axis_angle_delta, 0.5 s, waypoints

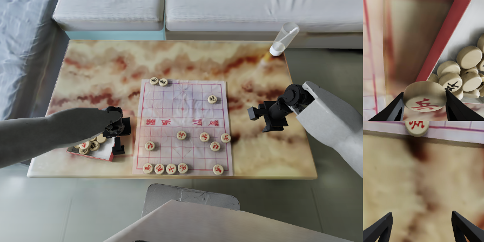R 468 -225 139, -8 13 -99, 97 23 -4, 67. L 360 364 94, 10 24 -96, -34 92 20, 45. Base. Head 8 68. Camera 154 66 822, 37 5 -93, 15 -99 0

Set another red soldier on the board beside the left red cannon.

right position: 0.0 0.0 0.0; rotation: -0.44 0.59 0.67 0.1; gripper: 6.8
left position: 2.4 -16.0 -2.0; rotation: -0.31 -0.72 0.62 16.0; gripper: 4.0
base: 0.0 0.0 0.0
